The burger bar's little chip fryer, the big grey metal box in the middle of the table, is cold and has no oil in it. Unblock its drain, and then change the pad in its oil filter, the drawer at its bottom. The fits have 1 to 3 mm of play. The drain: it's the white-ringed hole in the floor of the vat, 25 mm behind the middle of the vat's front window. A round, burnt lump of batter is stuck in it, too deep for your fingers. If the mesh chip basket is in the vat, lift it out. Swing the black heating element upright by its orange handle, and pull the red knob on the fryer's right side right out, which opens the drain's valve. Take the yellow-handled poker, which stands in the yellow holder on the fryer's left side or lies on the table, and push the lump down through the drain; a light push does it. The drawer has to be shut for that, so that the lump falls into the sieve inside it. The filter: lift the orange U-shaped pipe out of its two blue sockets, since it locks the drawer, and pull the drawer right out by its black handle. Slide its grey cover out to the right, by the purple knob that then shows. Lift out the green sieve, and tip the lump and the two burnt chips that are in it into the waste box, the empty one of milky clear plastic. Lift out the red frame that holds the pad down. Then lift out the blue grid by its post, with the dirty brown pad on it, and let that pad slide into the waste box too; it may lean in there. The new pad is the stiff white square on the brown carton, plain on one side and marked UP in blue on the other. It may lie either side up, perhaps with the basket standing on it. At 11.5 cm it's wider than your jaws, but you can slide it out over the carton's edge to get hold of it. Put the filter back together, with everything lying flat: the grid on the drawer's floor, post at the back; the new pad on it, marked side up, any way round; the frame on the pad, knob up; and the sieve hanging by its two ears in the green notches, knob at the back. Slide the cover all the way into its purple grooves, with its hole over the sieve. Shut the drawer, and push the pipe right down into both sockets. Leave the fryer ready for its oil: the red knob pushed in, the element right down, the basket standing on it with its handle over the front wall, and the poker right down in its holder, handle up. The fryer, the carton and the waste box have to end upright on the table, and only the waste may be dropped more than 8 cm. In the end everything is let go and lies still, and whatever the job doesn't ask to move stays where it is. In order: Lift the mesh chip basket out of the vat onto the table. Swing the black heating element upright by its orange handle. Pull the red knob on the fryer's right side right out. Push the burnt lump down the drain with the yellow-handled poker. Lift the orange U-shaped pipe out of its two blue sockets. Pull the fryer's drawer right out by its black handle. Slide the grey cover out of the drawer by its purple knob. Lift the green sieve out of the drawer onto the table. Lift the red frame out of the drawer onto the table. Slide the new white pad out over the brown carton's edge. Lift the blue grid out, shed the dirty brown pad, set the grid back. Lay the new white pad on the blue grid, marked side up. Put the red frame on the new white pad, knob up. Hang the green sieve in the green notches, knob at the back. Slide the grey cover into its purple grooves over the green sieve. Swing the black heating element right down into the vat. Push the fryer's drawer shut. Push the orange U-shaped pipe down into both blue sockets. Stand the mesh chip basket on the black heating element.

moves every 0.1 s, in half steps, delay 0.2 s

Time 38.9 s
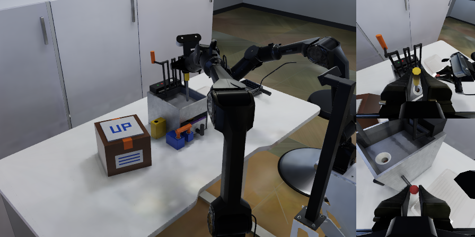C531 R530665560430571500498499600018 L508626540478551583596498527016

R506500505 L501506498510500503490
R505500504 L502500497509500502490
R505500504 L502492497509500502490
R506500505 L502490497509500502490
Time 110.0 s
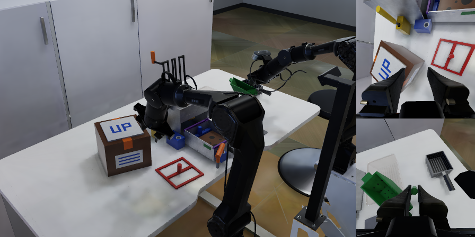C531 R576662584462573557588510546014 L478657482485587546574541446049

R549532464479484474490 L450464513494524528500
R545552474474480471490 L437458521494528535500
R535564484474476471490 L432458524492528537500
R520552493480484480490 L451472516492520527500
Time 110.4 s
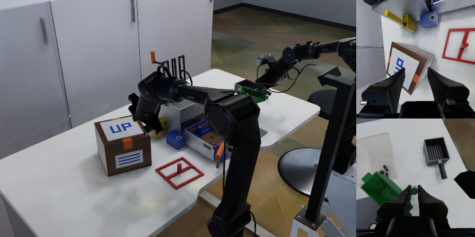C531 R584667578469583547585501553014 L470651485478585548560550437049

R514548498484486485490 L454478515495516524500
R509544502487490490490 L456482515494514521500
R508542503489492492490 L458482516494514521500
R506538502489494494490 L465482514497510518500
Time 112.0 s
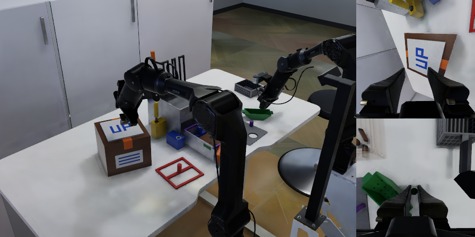C531 R587686578476592530575498566014 L455645491467581548533558425049

R505506496
R505506496
R504506498
R504506498
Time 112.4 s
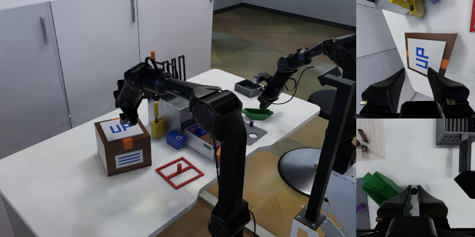C531 R587686578476592530576499565014 L455645491467581548532558425049

R502504497
R502504497
R502504497
R502504497
R502504497
R501504498
R501504498
hold
R501502498498498499514 L488512526500500500460
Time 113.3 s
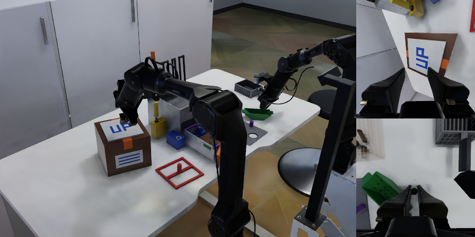C531 R587686578476593530577499564014 L455645491467581548532558425049

R501502498498498499514 L477522550498500499460
R501502498498498499510 L477526550498500499464
R500476497 L479534559500500497483
R502458497 L475534564
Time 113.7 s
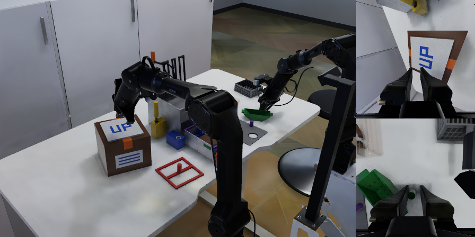C531 R588688577477593528576499565025 L452646494466581548532558425009

R504452495 L473532567
R505442496505500504500 L474536565498500499500
R504436498506502505500 L474538565
R503438500506502505500 L484544548
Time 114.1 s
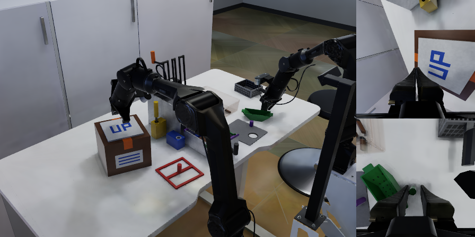C531 R590686575478594526575499566026 L447651504467581548533558425000

R502444501505502504500 L494552528
R498458503505502504500 L503550512
R495470506505502504500 L501542506
R466474499506502502500 L504532501
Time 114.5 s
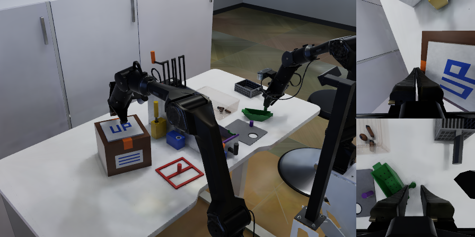C531 R591680573478594526575499566026 L444658512467581548532558425000

R437474491504500501500 L506524502
R434476488 L507518500
R429480482504500501500 L510516493
R424484475503500500500 L515516484
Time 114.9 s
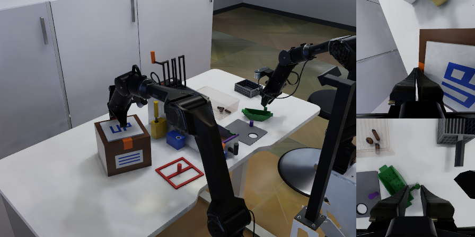C531 R586678572479594527575498566026 L443660512466581548533558425000

R414482471504500498500 L520514477
R437484481 L517514480
R440482477 L517514478496500495500
R433482473506502502500 L515514474496500495500
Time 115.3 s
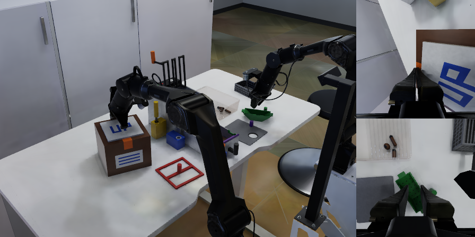C531 R575677567480594527574496567026 L444661511465580548532559425000

R420480463508502503500 L517514468496500495500
R439482475506502505500 L515514474495500496500
R442480471506502505500 L515514474
R436480465506502505500 L516514472
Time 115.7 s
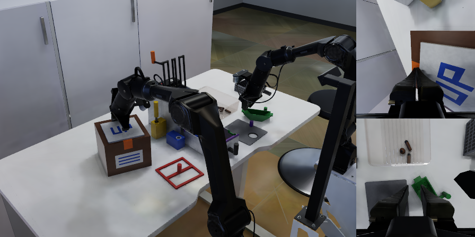C531 R565677562481594529573494568026 L446661508466581548532558425000

R422478454508502506500 L517514468
R442480467505502506500 L513514472496500495500
R444478465507502508500 L512516477496500495500
R441478459507502508500 L514514478
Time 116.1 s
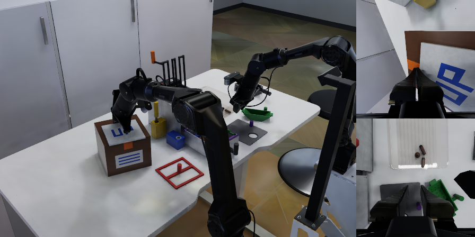C531 R556676556481593531573492568026 L447661505465581548532558425000

R429476447507502510500 L515514474
R446478462506502509500 L514514478
R448478459506504509500 L509514484
R446476452507504510500 L508514489
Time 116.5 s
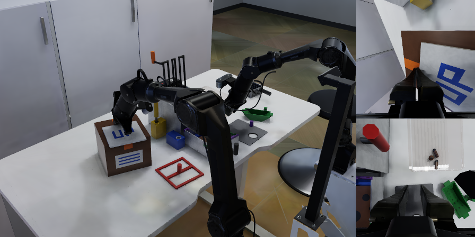C531 R548675549479592534573492568026 L448661502465581548532558425000

R435474439508502513500 L507514490
R449476455506502512500 L507514490
R453476453505502514500 L507514490
R452474447505502514500 L509514492
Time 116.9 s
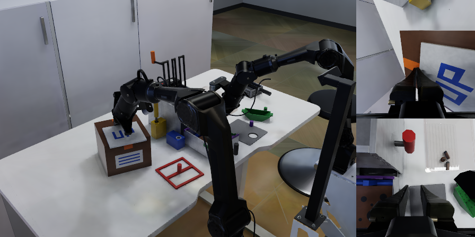C531 R540674541476590537573492568026 L449661502465581548532558425000

R447474438505502514500 L508512493
R457476453503502512500 L506512495
R466476459503502512500 L505512496
R469476464502504511500 L504510498
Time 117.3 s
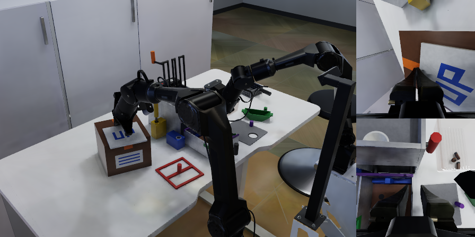C531 R533673532472588539573494568026 L449661501466581548533558426000

R469476462502502511500 L504510498
R472478464502502511500 L502510497
R478480473503502510500 L501508498
R480480477501502508500 L501508498
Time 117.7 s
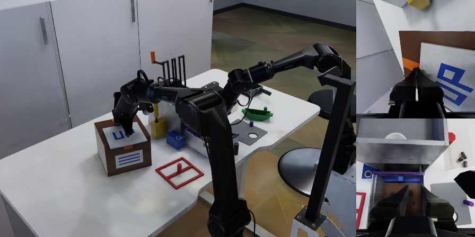C531 R529672527469586540574495567026 L449661501466581548533558426000

R482478481501502508500 L501506498
R482478481501502508500 L501506498
R484480481501502508500 L501506498
R484480481501500508500 L501506498
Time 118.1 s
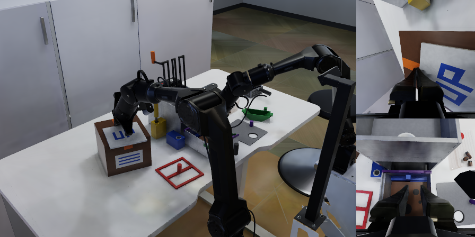C531 R527672523467585541574497567026 L449661501466581548533558426000

R484480481501500508500 L501504498
R487480488501500506500 L501504498
R489482492 L501506498
R490482493 L501504498
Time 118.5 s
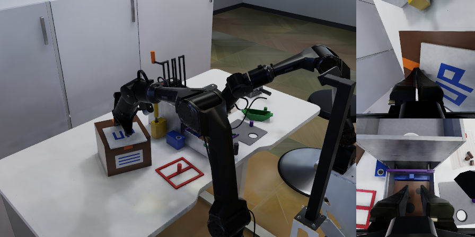C531 R526671521465584541574497567026 L449661501466581548533558426000

R494482495 L501504498
R494482495 L501504498
R492482494 L501504498
R494484495 L501504498
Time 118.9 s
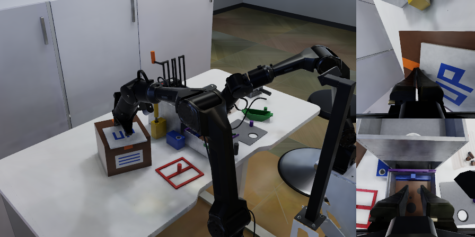C531 R525671521465584541574497567026 L449661501466581548533558426000

R495488496 L501504498
R498492499 L501504498
R499494502 L501504498
R500496500 L501504498
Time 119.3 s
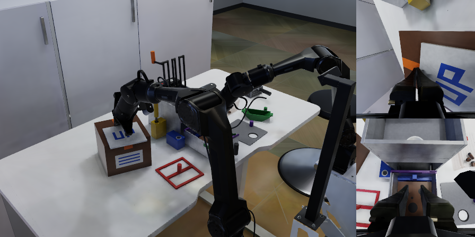C531 R525670520464584541574498567026 L449661501466581548533558426000

R500496500 L501504498
L501504498
L501504498
L501504498
L501504498
L501504498
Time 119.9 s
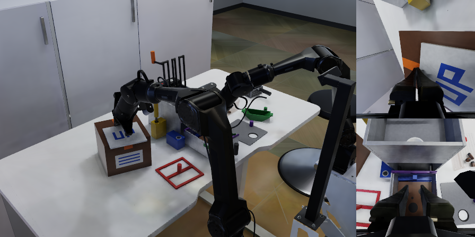C531 R525669520464584541574499567026 L449661501466581548533558425000

L500504500
R493520510 L500486503
R483540520 L499466504
R476558525 L500448503
R473572530 L497430500
R477566528 L492422504506500505500
R480556523 L487418508510498510500
R488538516 L484428511512498511500
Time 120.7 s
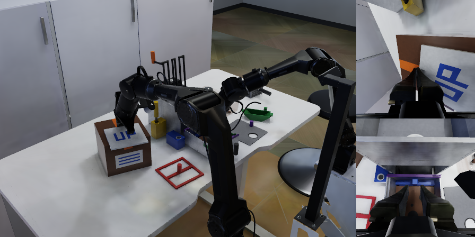C531 R521676523464583542574499567026 L452660499472586543535551422000

R494524508 L486438512512498511500
R496516505 L484436491521488518500
R498514503 L483430472529480524500
R498514503 L487424453537472530500
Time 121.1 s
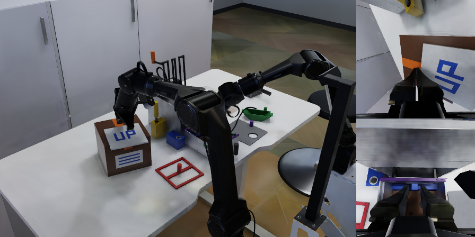C531 R520680525464583542574498567026 L452657499473586543535550421000

R498514503 L488418446542470534500
R499512504 L495420439545472536500
R500506503 L501422436547474537500
R502504501500502500480 L509426434547476537500
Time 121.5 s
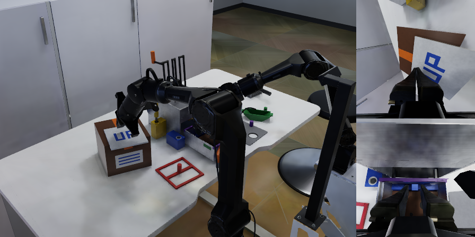C531 R519681525464583542574499567026 L453655489460579547540561432000

R502502501500502500480 L515428436548478536500
R501502498500502500492 L508432459540484530500
R501502498500500500495 L513434460538488529500
R501502498500500500495 L520438453541488528500
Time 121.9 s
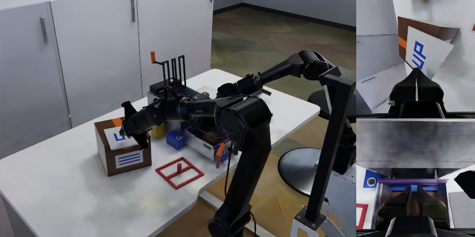C531 R519681526464583542574499567012 L458653476445565553539576448000

R501502498500500500495 L518440459537490528500
R501480498 L517444460537492528500
R501460498 L520444460540492527500
R503440500 L521446466538496526500
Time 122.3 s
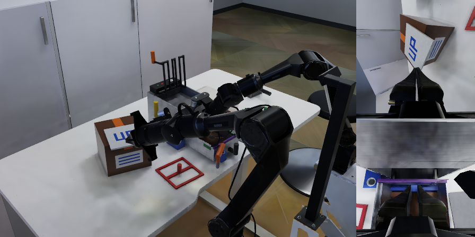C531 R519681526464583542575499567012 L463653467437554556537584460000

R501418498 L521446476535498524500
R498408499 L509440494527502520500
R498408499 L501438506521502518500
R500422497 L493438512518502516500
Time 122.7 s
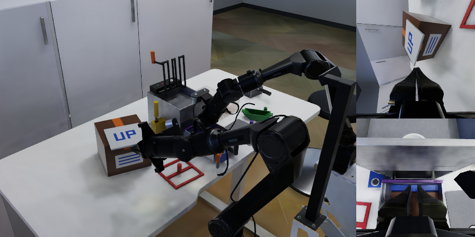C531 R520676526465584542575498566012 L467655460432544558533590470000

R501434498 L495440514516502515500
R500450500 L477454518516504522540
R500462500 L456470522516506532540
R521462518 L457498530514516531540
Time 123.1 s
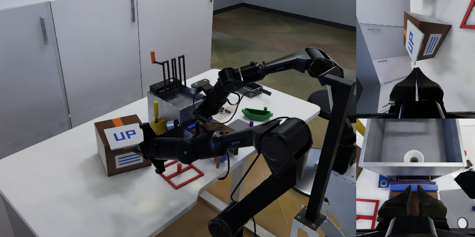C531 R520668526466584542575497566012 L467654459431541559531591472005

R541456538502498507490 L471522536512526527520
R540458540502498507490 L488516533511524518506
R542458544504496508490 L502504531516524512500
R545456546504496508490 L507498528517520508500
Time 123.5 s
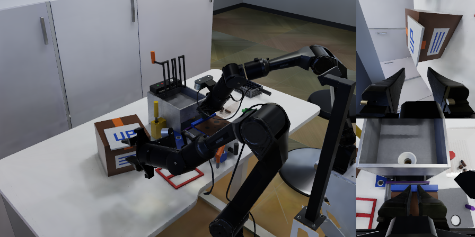C531 R524666529466584542575497566012 L462658462431532565519595474049

R553454552503496510490 L508502526519520504500
R558454556503496510490 L510498523518518503500
R557454557503494510490 L510492520515516504500
R555456556504494508490 L510488517513512502500
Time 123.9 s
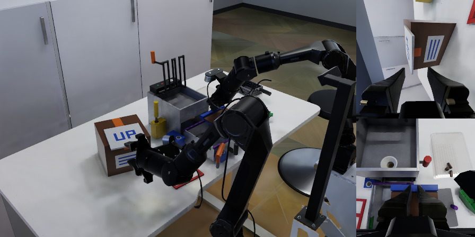C531 R533662537465583544575497566012 L463662465438527574515596477049

R545458564506494509490 L505484514510508503500
R535460571506494509490 L500482510510506503500
R525462574506494509490 L496480509509504504500
R503466577506494509490 L496480509509502504500
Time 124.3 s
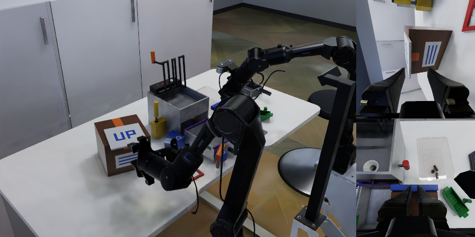C531 R543658548464582544575497566012 L465664467442526578515597479049

R481470578507494510490 L496480509506502505500
R465472581506494512490 L497480508506502505500
R453480580506494512490 L497482508506502505500
R447484578506494509490 L497482508505502504500
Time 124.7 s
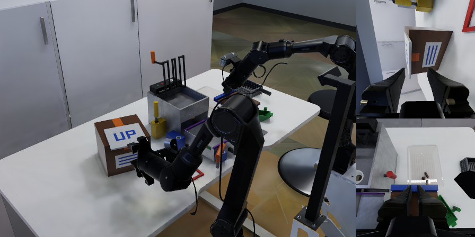C531 R545657561462581545574497567012 L465664467443525578515597480049

R443482577506494509490 L496488505
R441482576506494509490 L498492503
R443480577507496510490
R445480577507496508490
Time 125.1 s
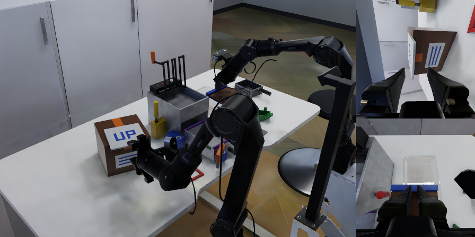C531 R537658573460580545573498568012 L464662468443522579514597482049

R445480577507496508490
R448482576507496508490
R453482570505496506490
R469478544504496505490
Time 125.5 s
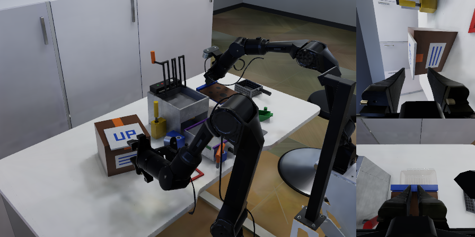C531 R529660586458578546572498569012 L464662468443522579513598482049

R472476537504496505490
R473474532504498508490
R471472536504498508490
R476474532505498506490
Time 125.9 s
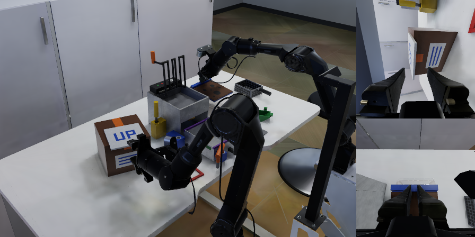C531 R524661594457578546572498570012 L464662468443522579513598482049

R482472524504496505490
R486472519504496505490
R487470518504498505490
R485470516505498506490
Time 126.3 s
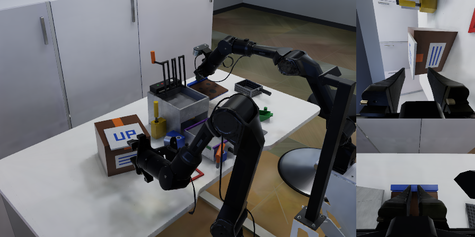C531 R520662599457577547572498570012 L464662468443522579513597482049

R485470516505498506490
R487470518505498506490
R491470516504498505490
R493468510504498505490
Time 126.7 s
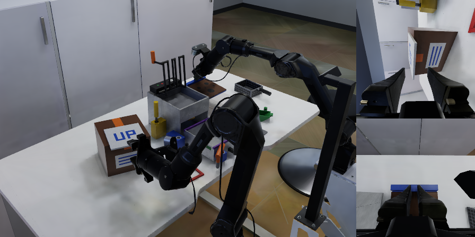C531 R519663601456577547572498570012 L464662468443522579513597482049

R495468504504496505490
R496468502505496506490
R496466502504496508490
R495468504504498508490
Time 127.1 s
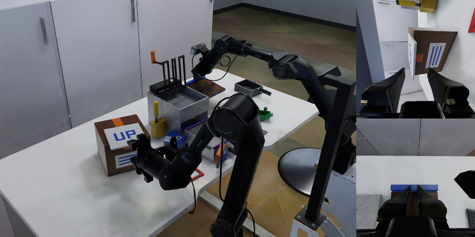C531 R518663603457577547572498570012 L464662468443522579513597482049

R495468504504498508490
R496468502505498506490
R496474502505500504490
R496482502
